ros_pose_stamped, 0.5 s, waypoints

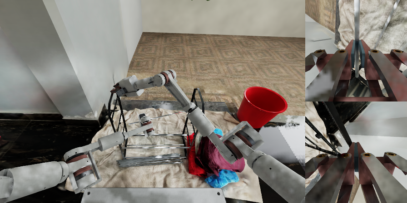R 678 205 561, 44 71 -54, 29 46 84, 0. L 752 91 204, 57 17 -81, -77 -23 -59, 8. Base. Camera 113 1 1051, 71 0 -71, 0 -100 0
right_pose: {position: {x: 0.6784, y: 0.2052, z: 0.5606}, orientation: {x: 0.242, y: 0.845, z: 0.459, w: 0.131}}
right_gripper: {position: 0.0000}
left_pose: {position: {x: 0.7519, y: 0.0914, z: 0.2043}, orientation: {x: -0.763, y: 0.567, z: -0.188, w: 0.248}}
left_gripper: {position: 0.0080}
base: {forward: 0.0000, left: 0.0000, turn_left: 0.000}

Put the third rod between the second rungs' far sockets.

right_pose: {position: {x: 0.6775, y: 0.2041, z: 0.5561}, orientation: {x: 0.242, y: 0.853, z: 0.445, w: 0.127}}
left_pose: {position: {x: 0.7506, y: 0.0905, z: 0.1958}, orientation: {x: -0.738, y: 0.596, z: -0.201, w: 0.245}}
left_gripper: {position: 0.0000}
base: {forward: -0.0001, left: 0.0002, turn_left: 0.001}
